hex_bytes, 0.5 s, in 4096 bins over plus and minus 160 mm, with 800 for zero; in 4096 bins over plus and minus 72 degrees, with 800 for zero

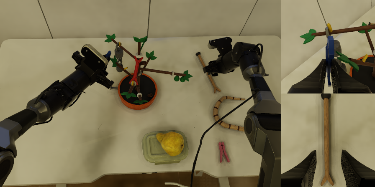R 302 796 569, -11 92 37, 96 0 29, 39. L -92 661 506, 44 37 82, 77 32 -56, 8. Camera 855, 2 86 50, 100 -3 0

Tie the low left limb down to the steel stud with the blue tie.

6FE75F6958987E597C99A85477274A8337D3685FFF
